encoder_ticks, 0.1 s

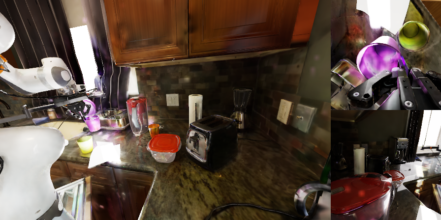R joints 65 -28 9 -152 -5 135 -15, 134 406 198, 15 14 -98, -99 0 -15, 6. Camera 222 -421 426, 48 83 -29, 85 -52 -7
2789,1729,2153,324,1996,3582,1882,6

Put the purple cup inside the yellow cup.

2829,1650,2166,287,2038,3531,1901,0
